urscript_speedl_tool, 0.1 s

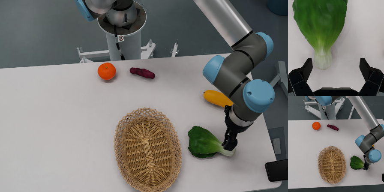R 304 890 316, 0 100 1, 26 -1 96, 87. Camera 970, 1 89 46, 100 -2 0

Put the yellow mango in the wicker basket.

speedl(in_tool([0.000, 0.000, 0.000, 0.00, 0.00, 0.00]), a=5)
rq_move(0)
